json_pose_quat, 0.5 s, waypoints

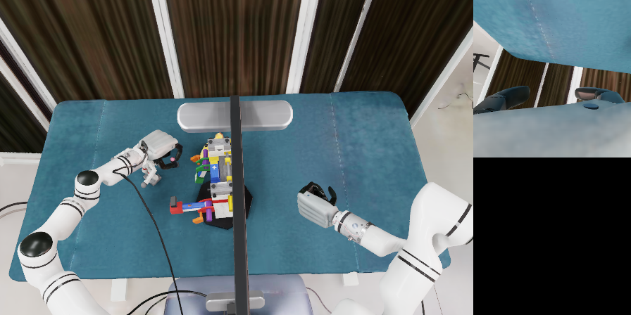R 393 -251 257, 72 -34 -60, 24 94 -24, 52, tips -12 91 129, -26 132 150, -24 69 86, -40 74 74, -55 78 62. L 543 165 188, -10 -30 -95, 79 -60 10, 15, tips -13 98 115, 3 115 148, 10 72 83, 28 75 80, 45 79 71. Camera -43 0 1238, 49 -2 -87, -6 -100 -1
{"right": {"position": [0.393, -0.251, 0.257], "rotation": [0.416, 0.062, 0.893, -0.161], "gripper": 0.052, "thumb": [-0.012, 0.091, 0.129], "index": [-0.026, 0.132, 0.150], "middle": [-0.024, 0.069, 0.086], "ring": [-0.040, 0.074, 0.074], "little": [-0.055, 0.078, 0.062]}, "left": {"position": [0.543, 0.165, 0.188], "rotation": [0.112, 0.888, 0.431, -0.112], "gripper": 0.015, "thumb": [-0.013, 0.098, 0.115], "index": [0.003, 0.115, 0.148], "middle": [0.010, 0.072, 0.083], "ring": [0.028, 0.075, 0.080], "little": [0.045, 0.079, 0.071]}}

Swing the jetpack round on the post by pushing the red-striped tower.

{"right": {"position": [0.382, -0.225, 0.270], "rotation": [0.319, 0.040, 0.930, -0.177], "gripper": 0.072, "thumb": [-0.013, 0.087, 0.133], "index": [-0.025, 0.138, 0.150]}, "left": {"position": [0.504, 0.197, 0.233], "rotation": [0.112, 0.881, 0.451, -0.088], "gripper": 0.000, "thumb": [-0.013, 0.097, 0.115], "index": [0.003, 0.114, 0.148]}}
